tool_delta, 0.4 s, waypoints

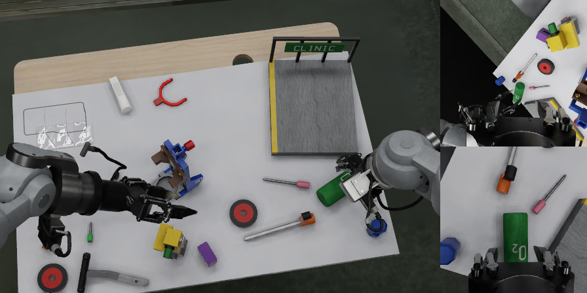R 270 1231 376, -12 98 16, -55 -20 81, 60. L -66 1018 272, 76 64 8, -55 57 62, 61. Camera 1270, 0 94 35, 100 0 0

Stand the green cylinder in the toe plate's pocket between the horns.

R498501514501500500501 L500501500500500500499
